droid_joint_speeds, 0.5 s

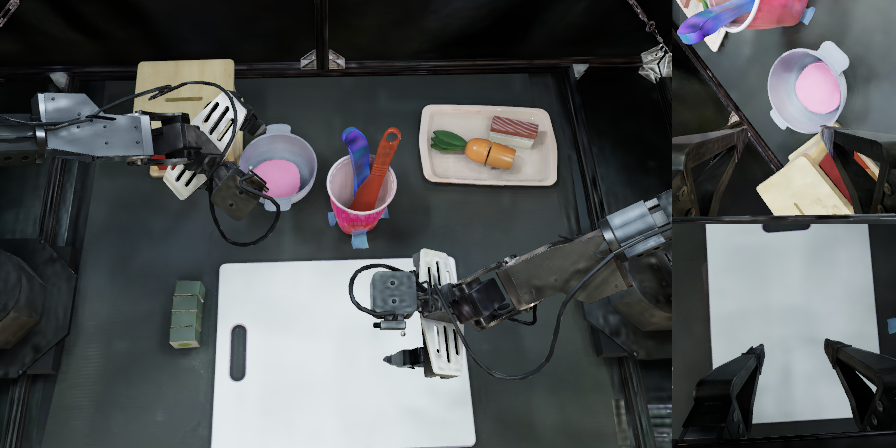R joints 14 -5 39 -21 22 32, -74 -77 110, 0 57 -82, 100 0 0, 58. L joints 21 -8 36 26 28 51, 189 110 147, 40 -45 -80, -50 63 -60, 62. Camera -279 8 909, 41 -2 -91, -3 -100 1

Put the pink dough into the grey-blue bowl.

done
